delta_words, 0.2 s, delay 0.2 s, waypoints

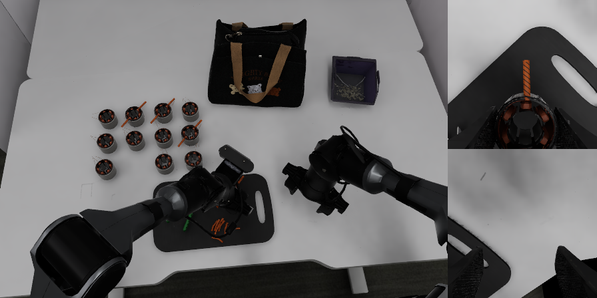R 173 800 269, -2 100 0, 77 2 -63, 62. L 3 828 291, 23 93 28, 78 0 -62, 46. Camera 897, -1 90 44, 100 1 0

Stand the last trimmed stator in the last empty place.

R right 0 tipright 1 open 1 L left 50 up 20 away 20 tipaway 1 cw 1 close 46
